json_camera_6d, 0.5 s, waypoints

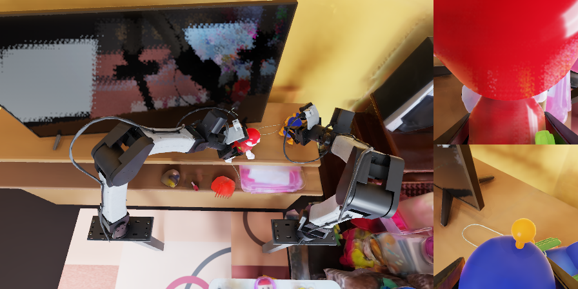R 286 -74 906, -56 -34 76, 78 -53 33, 58. L 82 8 911, 73 18 66, 23 85 -48, 54. Camera 1015, 1 -47 -88
{"right": {"position": [0.286, -0.074, 0.906], "rotation": [-0.292, -0.776, -0.559, 0.778, -0.533, 0.332], "gripper": 0.058}, "left": {"position": [0.082, 0.008, 0.911], "rotation": [0.645, -0.504, -0.574, 0.230, 0.845, -0.482], "gripper": 0.054}}

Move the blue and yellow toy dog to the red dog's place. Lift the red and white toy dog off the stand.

{"right": {"position": [0.286, -0.085, 0.888], "rotation": [-0.298, -0.766, -0.570, 0.778, -0.541, 0.321], "gripper": 0.051}, "left": {"position": [0.034, 0.061, 0.857], "rotation": [0.639, -0.426, -0.641, 0.103, 0.873, -0.477], "gripper": 0.048}}
